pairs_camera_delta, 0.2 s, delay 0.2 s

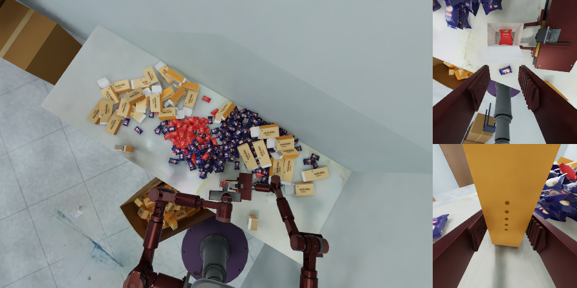R 70 257 1377, -95 -4 31, 8 -99 12, 40. L 44 284 1224, 0 16 99, 100 7 -1, 36. Camera 1441, 0 -11 -99

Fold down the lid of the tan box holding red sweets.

R: position x=+0 y=+0 z=+0 grip=-2 | L: position x=-1 y=+14 z=+15 rotation rx=+0.2 ry=-0.2 rz=+0.1 grip=-1
